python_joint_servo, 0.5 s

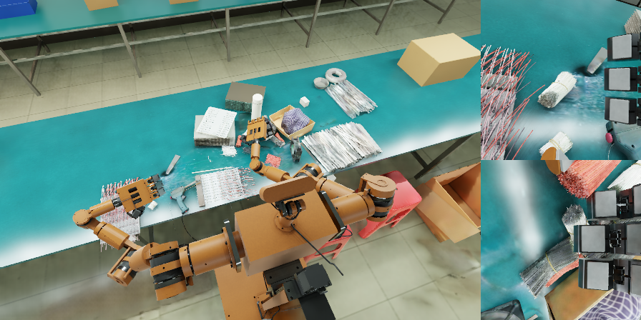R joints 156 -114 -101 7 63 -56 -84, 710 -206 38, -15 -34 -93, -29 92 -29, 30, tips -135 -52 132, -138 -97 125, -104 -116 124, -84 -142 112. L joints -102 -54 -131 71 -107 -122 -64, 447 526 121, 42 34 -84, 82 -53 20, 69, tips -133 55 132, -163 133 129, -138 161 127, -111 185 115. Camera -209 223 1281, 53 -17 -83, -30 -95 1
right.servo_j([2.722, -1.986, -1.757, 0.114, 1.099, -0.979, -1.460])
right.gripper.move(0.030)
right.move_thumb(-0.135, -0.052, 0.132)
right.move_index(-0.138, -0.097, 0.125)
right.move_middle(-0.104, -0.116, 0.124)
right.move_ring(-0.084, -0.142, 0.112)
left.servo_j([-1.789, -0.943, -2.295, 1.240, -1.863, -2.135, -1.124])
left.gripper.move(0.069)
left.move_thumb(-0.133, 0.055, 0.132)
left.move_index(-0.163, 0.133, 0.129)
left.move_middle(-0.138, 0.161, 0.127)
left.move_ring(-0.111, 0.185, 0.115)

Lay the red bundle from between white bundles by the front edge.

right.servo_j([2.470, -1.976, -1.770, -0.343, 1.177, -0.903, -1.723])
right.gripper.move(0.024)
right.move_thumb(-0.133, -0.052, 0.132)
right.move_index(-0.137, -0.096, 0.121)
right.move_middle(-0.098, -0.111, 0.122)
right.move_ring(-0.078, -0.137, 0.109)
left.servo_j([-1.785, -0.947, -2.292, 1.239, -1.860, -2.133, -1.117])
left.move_index(-0.163, 0.134, 0.130)
left.move_ring(-0.112, 0.185, 0.115)
